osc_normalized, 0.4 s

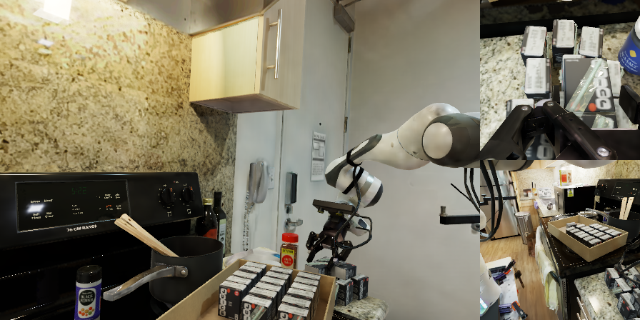R 512 -367 22, 22 67 -70, 95 -31 0, 64. Camera 330 532 325, 46 -89 0, -89 -46 5

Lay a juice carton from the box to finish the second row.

[-0.004, 0.123, 0.210, -0.151, 0.086, 0.033, -0.44]
